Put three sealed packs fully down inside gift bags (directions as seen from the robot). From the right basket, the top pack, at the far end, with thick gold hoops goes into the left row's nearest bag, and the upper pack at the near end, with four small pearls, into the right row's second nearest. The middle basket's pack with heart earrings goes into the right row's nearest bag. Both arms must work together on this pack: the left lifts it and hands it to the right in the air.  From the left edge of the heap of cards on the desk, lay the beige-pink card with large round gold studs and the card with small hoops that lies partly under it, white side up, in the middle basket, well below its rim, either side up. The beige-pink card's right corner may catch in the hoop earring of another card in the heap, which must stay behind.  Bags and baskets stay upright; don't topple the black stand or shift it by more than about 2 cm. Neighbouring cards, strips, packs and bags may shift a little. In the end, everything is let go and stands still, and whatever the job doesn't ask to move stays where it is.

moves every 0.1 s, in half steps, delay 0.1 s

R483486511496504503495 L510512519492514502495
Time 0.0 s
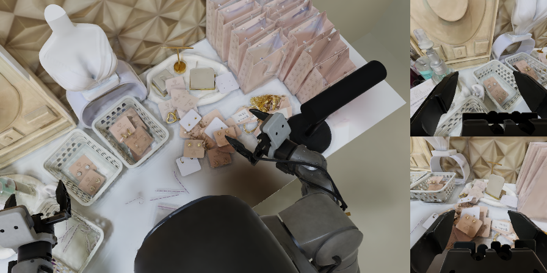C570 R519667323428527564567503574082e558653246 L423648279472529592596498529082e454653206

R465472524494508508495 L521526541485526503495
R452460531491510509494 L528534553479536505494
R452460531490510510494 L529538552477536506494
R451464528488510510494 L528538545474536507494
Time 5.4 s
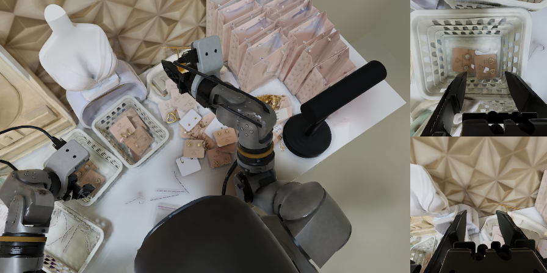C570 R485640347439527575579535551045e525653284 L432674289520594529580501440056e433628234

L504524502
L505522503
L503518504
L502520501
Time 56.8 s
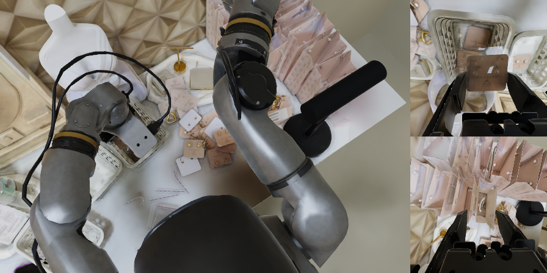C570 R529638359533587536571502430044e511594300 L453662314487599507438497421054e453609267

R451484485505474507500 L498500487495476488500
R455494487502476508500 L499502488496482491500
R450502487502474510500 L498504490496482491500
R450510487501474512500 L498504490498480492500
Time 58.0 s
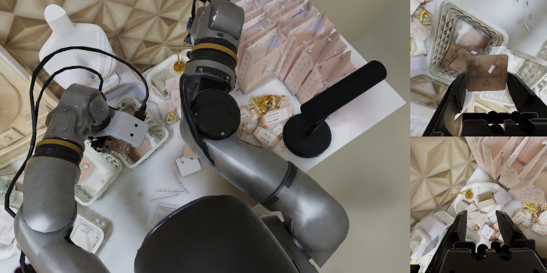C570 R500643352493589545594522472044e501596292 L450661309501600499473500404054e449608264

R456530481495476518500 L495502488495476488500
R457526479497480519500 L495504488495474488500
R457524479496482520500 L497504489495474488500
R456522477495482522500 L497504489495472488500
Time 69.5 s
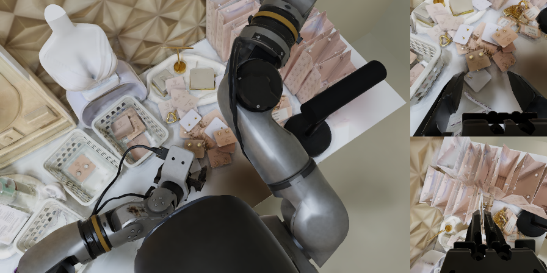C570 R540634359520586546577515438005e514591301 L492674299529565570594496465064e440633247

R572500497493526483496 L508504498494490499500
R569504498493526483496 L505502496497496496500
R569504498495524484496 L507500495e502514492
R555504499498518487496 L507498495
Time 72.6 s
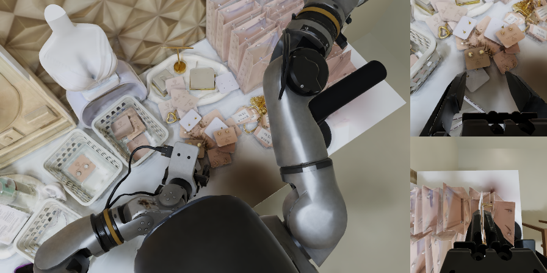C570 R569640357546585525552497414005e530596308 L494676300522570568597493475057e443636250

R498516508498498508496 L494510506491490500500
R498514508499498506496 L494508506493492501500
R494514508502498505496 L494510506491490500500e512516502
R494516506 L495512509490488502500e518520505
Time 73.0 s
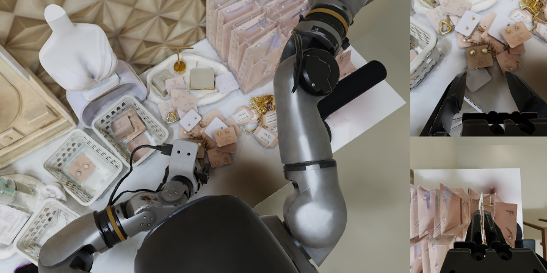C570 R570642358545586523552496415005e534598309 L493677301519573566598492480057e445637251

R494518506 L493512512488484501500
R494520503 L491512513487484502500
R494520503 L492516511486484501500
R494514503 L494512506490490502500
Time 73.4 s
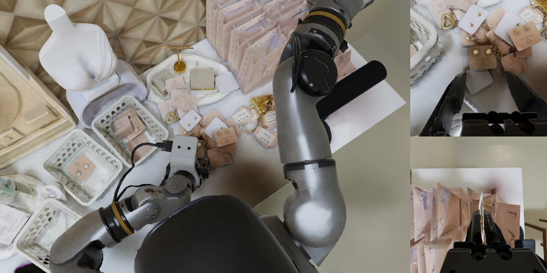C570 R570645358545586524552496415005e534599309 L493679302514577563599492489057e447640252

R494514503 L496508507496494500500e514518499
R494516503 L498506508e513520493
R494520503 L498508512
R494520503 L497506514
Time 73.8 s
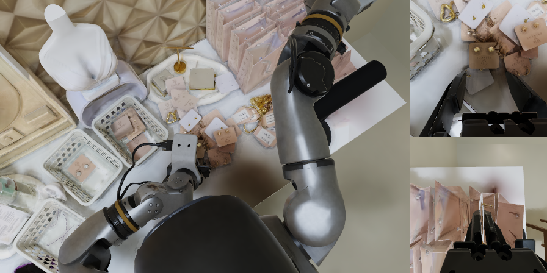C570 R570647358545586524552496415005e533601309 L493682303512579560599491493057e449642252

R492516502 L500508509
R492516502 L502508508
R493518501 L502512508e513516498
R495520502 L502514508e515518497
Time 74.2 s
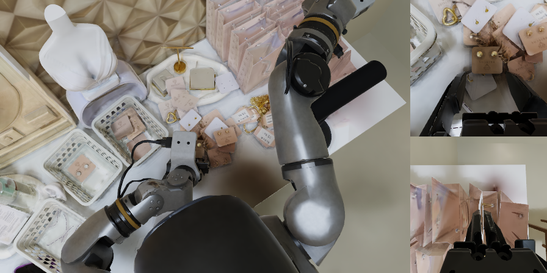C570 R570650358544586524552496415005e533602310 L492683305511579561599491493057e450643252

R495516502 L501508507
R496514503 L499506511
R495516502 L502508510
R495516502 L502510508
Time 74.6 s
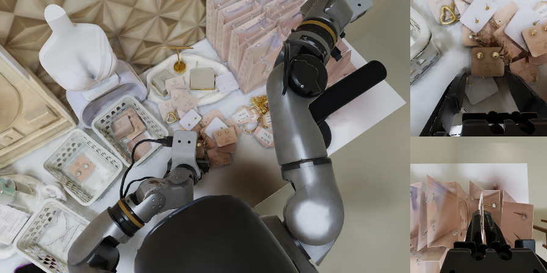C570 R570652358544586524552496415005e532603310 L492684306511579561599491493057e452645252

R495510502 L502510508
R495504502 L506510510
R495502502 L505508507
R495502502 L503504504e509508500
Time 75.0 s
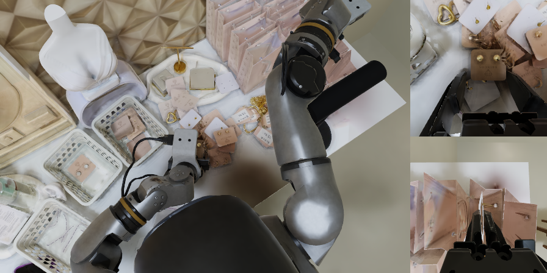C570 R570654358544586524552496415005e532604310 L493686307511579560599491493057e453645253

R495502502 Le505506498
R495502502
hold
hold
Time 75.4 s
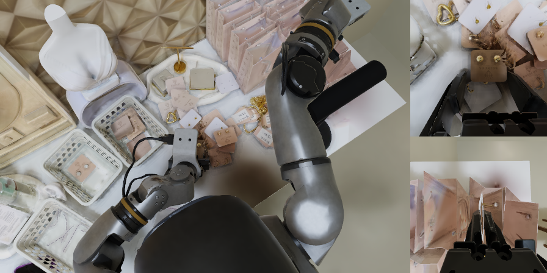C570 R570654358543587524552497415005e532604310 L493686307511579561599491493057e454646252

hold
hold
hold
R499500502500500500514 L502500501499502502495
R500500500500500500507 L503500499499502502495
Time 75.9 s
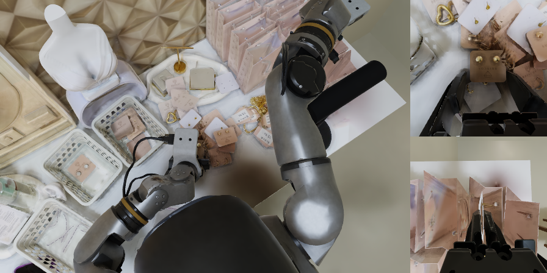C570 R569654358543587524552498415006e532604310 L493686308511579561599491493057e454646252

L501502498500500500494
L501502498500500500494
L501502498500500500494
L501502498500500500494
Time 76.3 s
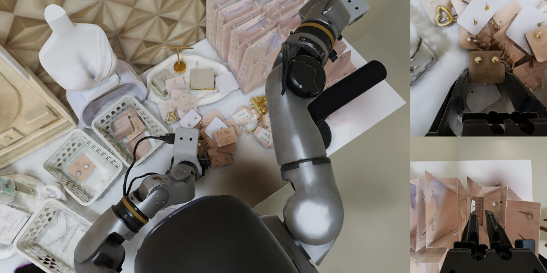C570 R569654359543587524552498415012e532604310 L493686308511579560599492493050e454646253

L501500498500500500495
L501500498500500500495
R502482501 L497500496500500500507
R500466500 L491500495
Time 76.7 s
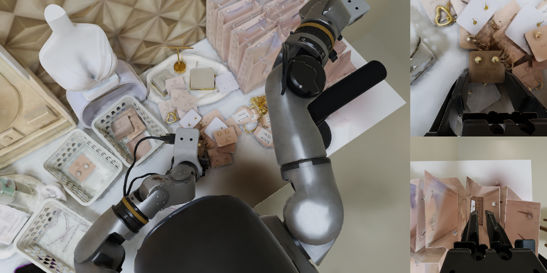C570 R569654359543587524552498415012e532604310 L493686308511579561599492492049e454646253

R498458499 L491500495
R497464496 L493500496
R500472496 L495500497
R500476496 L496500498
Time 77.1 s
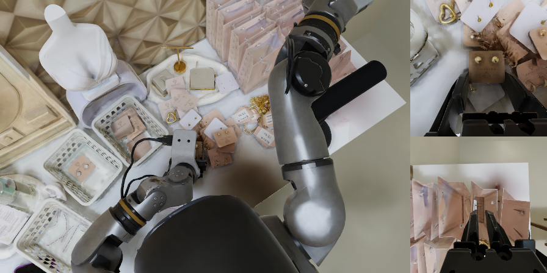C570 R568647359542587525552499415012e532600309 L492686307510579561599492493049e453646252

R500480496
R499482497 L496500498
R500484496 L496500498
R502490496
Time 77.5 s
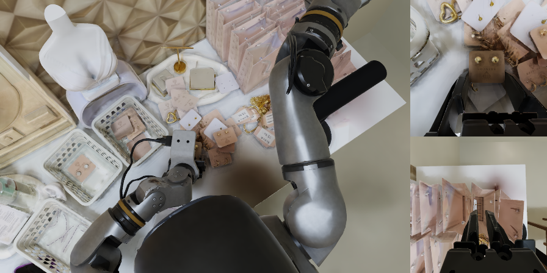C570 R568644358542587525552499415012e532598309 L491686307511579561599492493049e453646251

R501494498 L494498499
L490498497
L493498496
Le502508492
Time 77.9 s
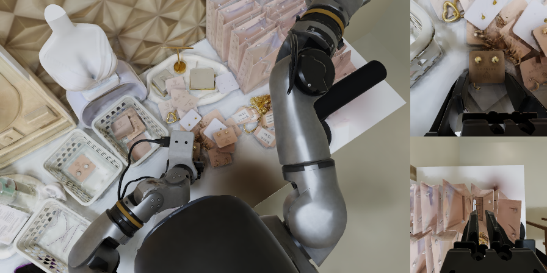C570 R568643358542587525552499415012e532597308 L490686306510579561599493493049e452646251

hold
hold
hold
hold
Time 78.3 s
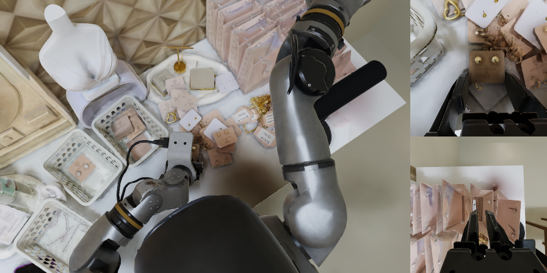C570 R568643358543587524552498415012e532597308 L490686306511579560599492493049e452647250

hold
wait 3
L500490500
L498480499
L504460493508508498500
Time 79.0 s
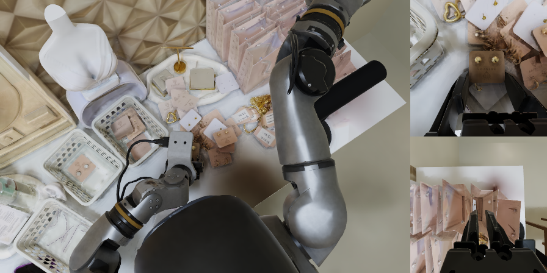C570 R568643358543587524552498415012e532597308 L490685306511579561599492493049e452647250

L507446488513516498500
L511438483518520496500
L517434484520522497500
L513456489513516498500
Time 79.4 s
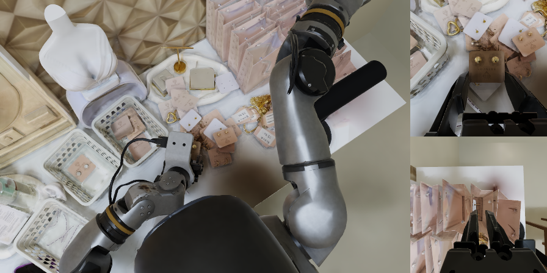C570 R568643358543587524552498415012e532597308 L491677304516574566598493484049e449645249

L509478496505508498500e498504495
L504496497e505508496
hold
L496500500
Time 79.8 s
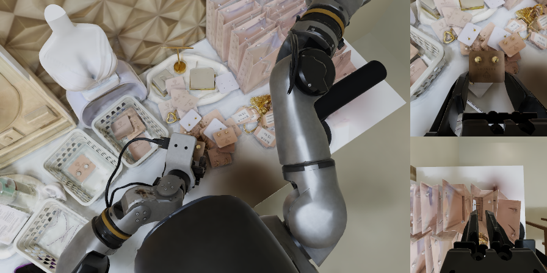C570 R568643358543587524552498415012e532597308 L493673303521571567597491478049e448645248

L496500500
hold
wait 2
L480476499509514500500
L459450496520526501500
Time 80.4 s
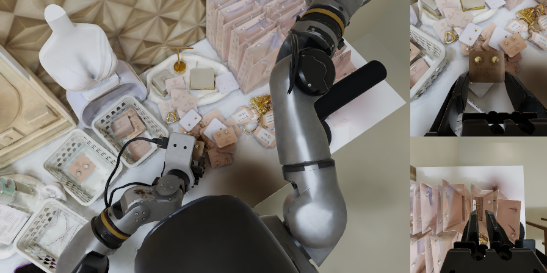C570 R568643358543587524552498415012e532597308 L492673303522571567597492478049e446643246

L435434495523536503500
L429428494523542503500
L423446496513536505500
L423462496508530506500
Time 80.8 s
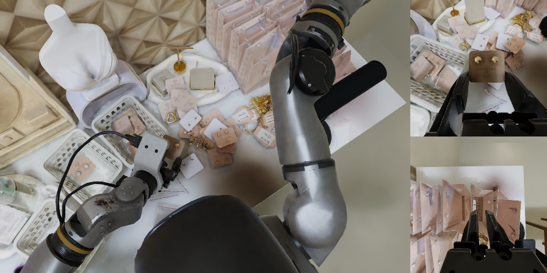C570 R568643358543587524552498415012e532597308 L479663301533564569591497459049e437634238

L425476496502524505500
L443484501502512505500
L443490501497510505500
L434496497492512507500
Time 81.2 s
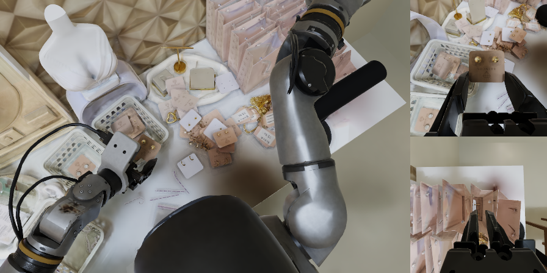C570 R568643358543587524552498415012e532597308 L468660300541565564584500446049e432626232

L408500494489510512500
L435502495491506509500
L437508491488506510500
L430512488483508511500
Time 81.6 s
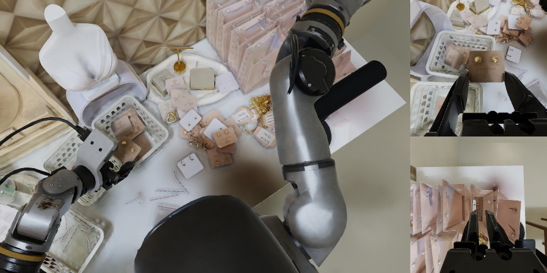C570 R568643358543587524552498415012e532597308 L457660298542571557580500441049e431621230

L408518485478508516500
L434514488485504512500
L435520486482502513500
L432524482479504514500
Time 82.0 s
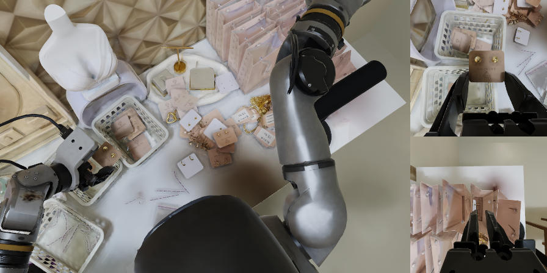C570 R568643358543587524552498415012e532597308 L447662296540579547577499436049e431619232

L427522484481504515500
L442536485485502510500
L458546489491502509500
L472554497495500504500
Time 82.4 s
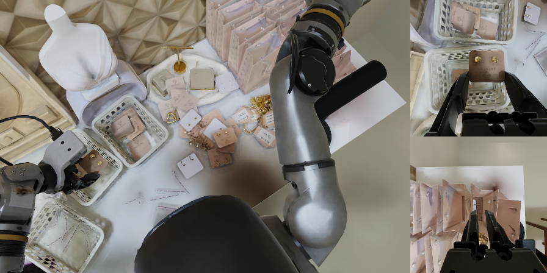C570 R568643358543587524552498415012e532597308 L438667294536585537575497434049e432619234

L480554496e506536506
L485546499e505534503
L485522503
L485510508504498505500
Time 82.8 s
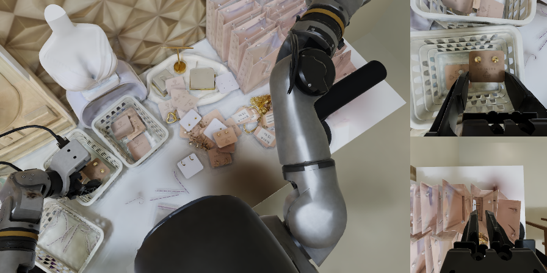C570 R568643358543587524552498415012e532597308 L436676292536587534574495433049e433624235

L488514505
L490520502
L488518501
L487518500
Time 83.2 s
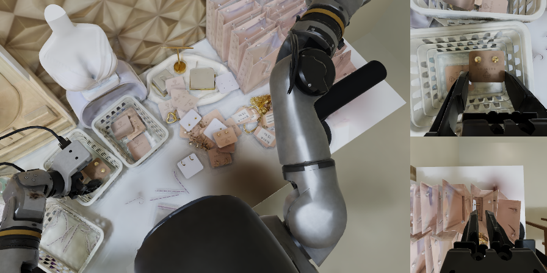C570 R568643358543587524552498415012e532597308 L436679293536587535574497433049e433626236

L488516501
L491518500
L490514497
L490508497
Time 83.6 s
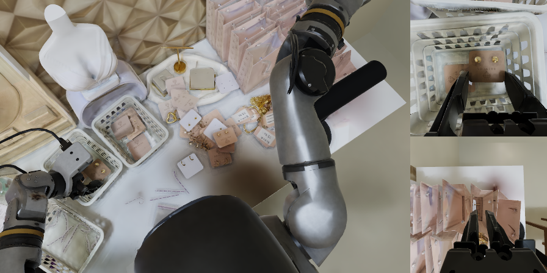C570 R568643358543587524552498415012e532597308 L435682293536586536574497433049e434627237

L490504497
L492502498
L492502498
L492502498
L492502498
L494502499
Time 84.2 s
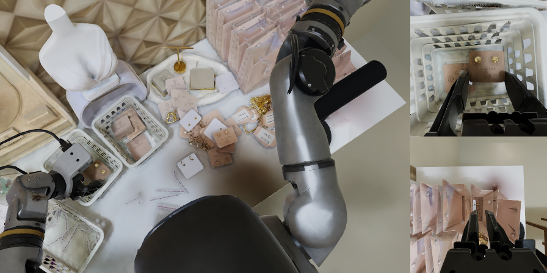C570 R568643358543587524552498415012e532597308 L435682293535587536575497434049e434628237

L496500500
hold
hold
hold
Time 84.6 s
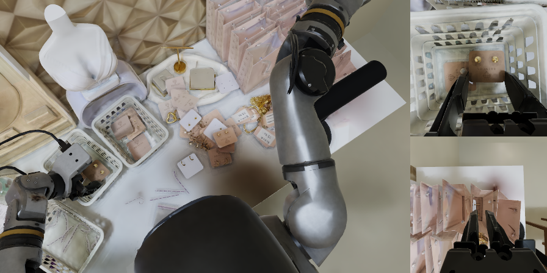C570 R568643358543587524552498415012e532597308 L434683293535587536575497434049e434628237

hold
hold
hold
L500500500500500500514
L500500500500500500511
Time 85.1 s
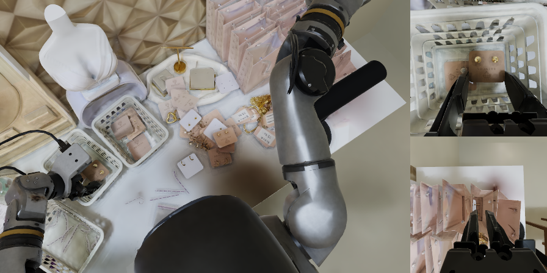C570 R568643358543587524552498415012e532597308 L434683293534587536575497434051e434628237

L500498500500500500506
hold
hold
hold
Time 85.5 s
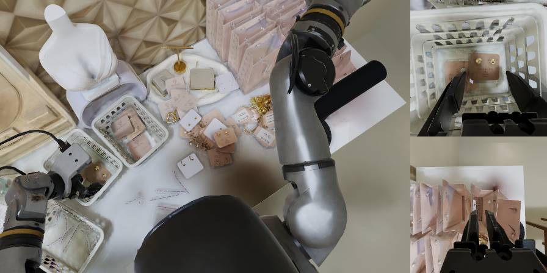C570 R568643358543587524552498415012e532597308 L434683293534587536575497434060e433627236

L494484494
L489468487
L489432483
L493406483
L528414494505508496500
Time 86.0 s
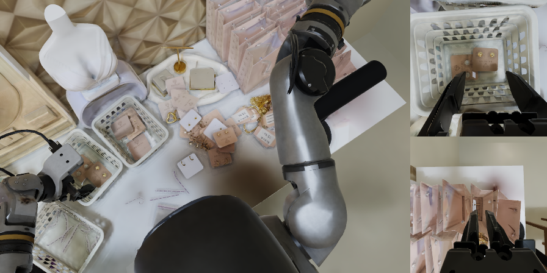C570 R568643358543587524552498415012e532597308 L431675291532588536575499434060e432624234

L561442505506516492500
L565466510505518491500
L567474515506516494500
L572482518506518497500
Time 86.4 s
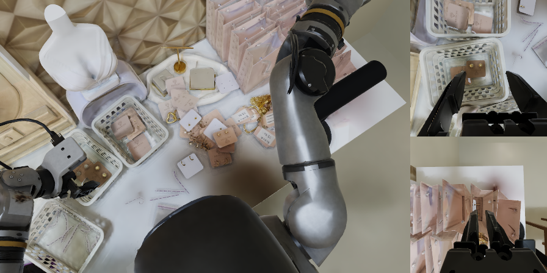C570 R568643358543587524552498415012e532597308 L439666291538586535570498428060e431619232

L585484520506520497500
L585486518504522500500
L585488515504520502500
L586492514503520504500
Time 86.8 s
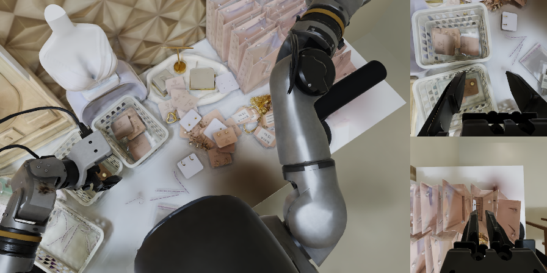C570 R568643358543587524552498415012e532597308 L452663294542585532560500420060e432619236

L583498510499520506500
L584502508496520512500
L580504506493518512500
L578510503490516519500e536506569
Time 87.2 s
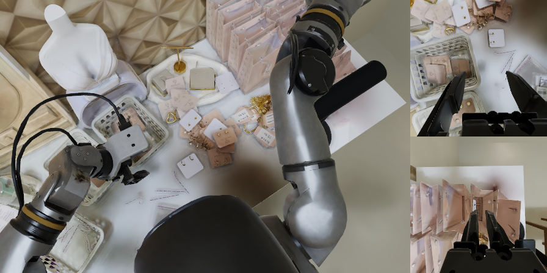C570 R568643358543587524552498415012e532597308 L467662297542587527549503413060e435619245

L574516501487514525500e547504577
L554514501491510525500
L535522503490504527500
L528530503490502527500
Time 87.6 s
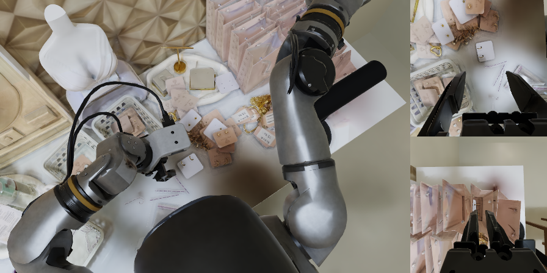C570 R568643358543587524552498415012e532597308 L480664297533593517539503408060e442620257

L528532506490502527500
L508520506494498520500
L501520507496496516500
L501520507497496514500
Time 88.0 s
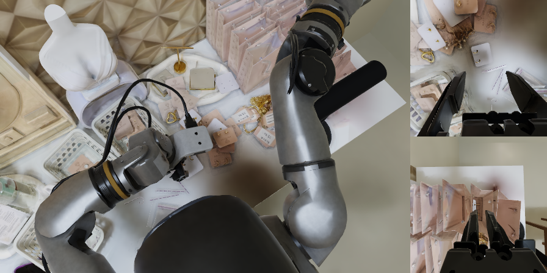C570 R568643358543587524552498415012e532597308 L485668298521597512536503407060e450619264

L507522508497498514500
L502518508498498512500
L501516507498498512500
L501516507499498511500
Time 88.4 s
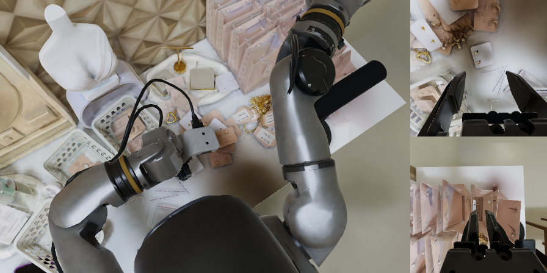C570 R568643358543587524552498415012e532597308 L487671298514599509536503407060e454620267

L503516506499498511500
L501514507497498510500e519490510
L500508504499498506500e514488507
L500504500
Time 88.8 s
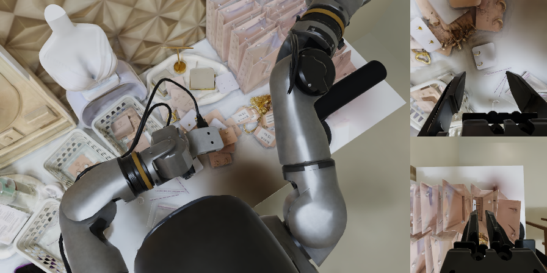C570 R568643358543587524552498415012e532597308 L487673300508599509537505407060e457620269

L504504497
hold
hold
hold
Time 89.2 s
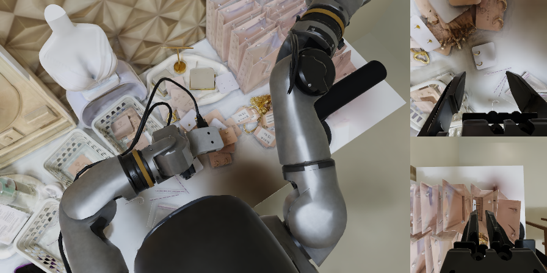C570 R568643358543587524552498415012e532597308 L487673299508599508537504407060e458619269

hold
L503506499500494500500
L504512500500488500500
L505516498498484499500
L504516500500482500500
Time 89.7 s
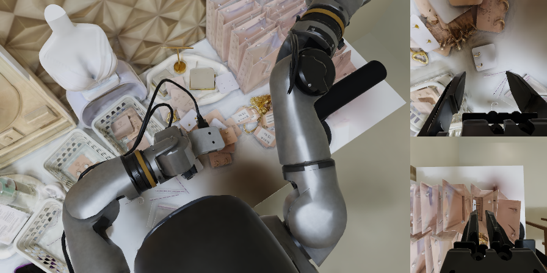C570 R568643358543587524552498415012e532597308 L488675300507599508540505408060e459620269

L505514498500482500500
L505514498500484500500
L504514502500484500500
L503516504500484500500
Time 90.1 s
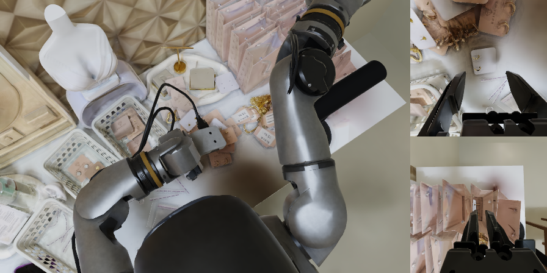C570 R568643358543587524552498415012e532597308 L489677299506599509549505413060e461624269

L503516504500484500500e508506502
L501514503500488500500e504500502
L505514496497492496500
L505516498
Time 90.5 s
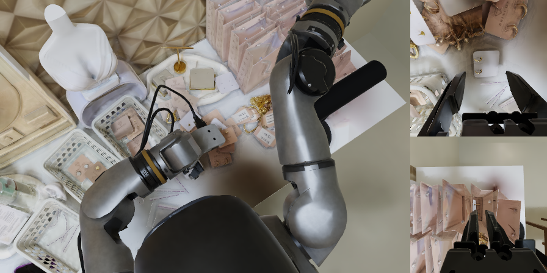C570 R568643358543587524552498415012e532597308 L489680300505599510556505417060e462626270

L505518498498496499500
L504516497
L504518497
L501518498
